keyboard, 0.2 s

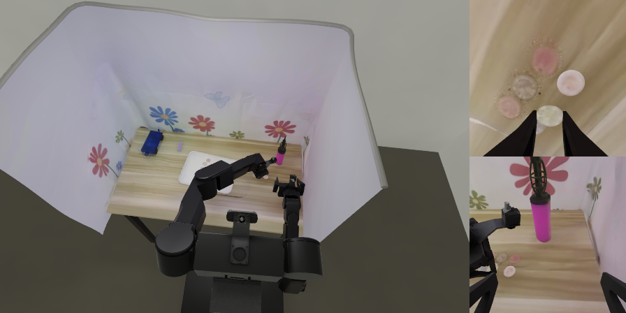R 287 1187 596, 5 37 93, 100 2 -6, 99. L 164 1306 687, 14 99 7, 46 0 -89, 25. Camera 1329, 2 85 52, 100 -2 0

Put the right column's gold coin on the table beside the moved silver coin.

L> x4
